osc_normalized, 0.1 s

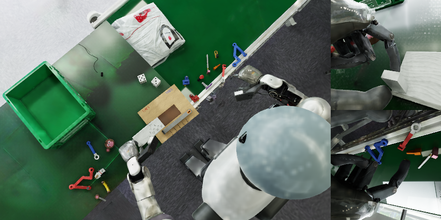R 246 -344 108, 18 18 -97, 98 -2 18, 55, tips 96 90 104, 39 160 136, 15 103 70, -4 109 76, -20 105 68. L 366 263 35, -1 -16 -99, -100 5 0, 21, tips 93 -109 96, 40 -138 132, 15 -101 70, -3 -112 70, -17 -107 70. Camera 246 168 1236, 14 -12 -98, -68 -73 -1

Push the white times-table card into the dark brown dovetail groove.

[0.000, 0.000, 0.000, 0.000, 0.000, 0.000, -0.19, 0.000, 0.000, 0.000, 0.000, 0.000, 0.000, 0.000, 0.000, 0.000, 0.000, 0.000, 0.000, 0.000, 0.000, 0.000, -0.002, 0.002, 0.067, 0.002, 0.004, -0.004, 0.42, 0.000, 0.000, 0.000, 0.000, 0.000, 0.000, 0.000, 0.000, 0.000, 0.000, 0.000, 0.000, 0.000, 0.000, 0.000]
